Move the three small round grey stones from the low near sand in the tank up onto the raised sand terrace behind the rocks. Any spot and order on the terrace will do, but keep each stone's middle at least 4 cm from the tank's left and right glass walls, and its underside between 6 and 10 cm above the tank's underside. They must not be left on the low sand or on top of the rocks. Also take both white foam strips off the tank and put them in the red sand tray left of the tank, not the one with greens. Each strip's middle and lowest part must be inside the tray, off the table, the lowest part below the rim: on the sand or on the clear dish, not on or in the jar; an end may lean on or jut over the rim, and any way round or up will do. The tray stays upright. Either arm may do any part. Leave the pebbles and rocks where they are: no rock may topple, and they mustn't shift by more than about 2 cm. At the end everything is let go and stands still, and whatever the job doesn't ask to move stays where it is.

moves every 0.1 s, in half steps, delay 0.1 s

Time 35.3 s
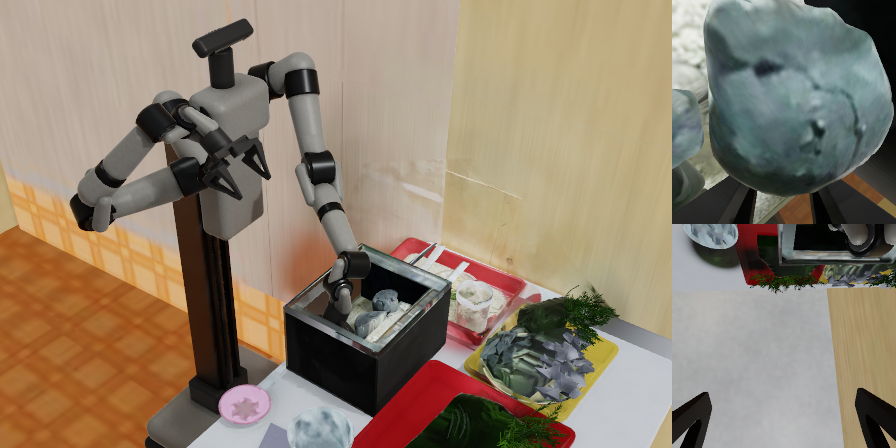C534 R460707591565563457557498582089e368729605 L489825586463589473419455464030e490738665

L493500493e500500500
L496496491
L495496493
L495496493
L499498496
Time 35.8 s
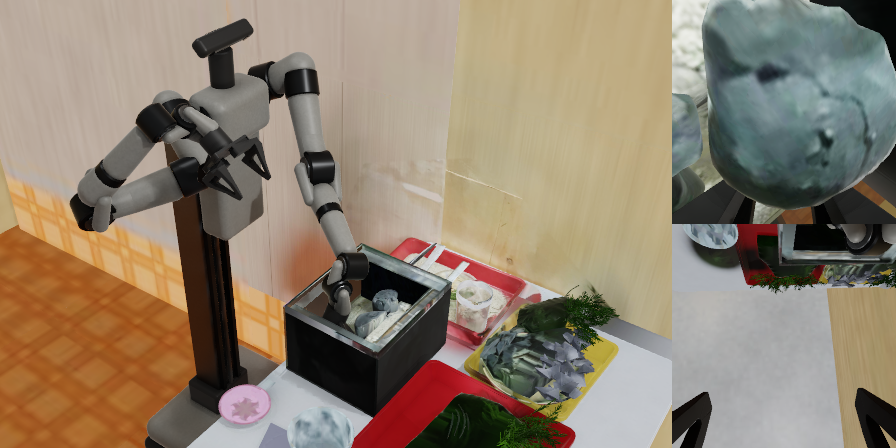C534 R460707591565563457557498582089e368729605 L489825586463589473418455464030e489738664

hold
L498498497
hold
hold
L501500497
L499504498
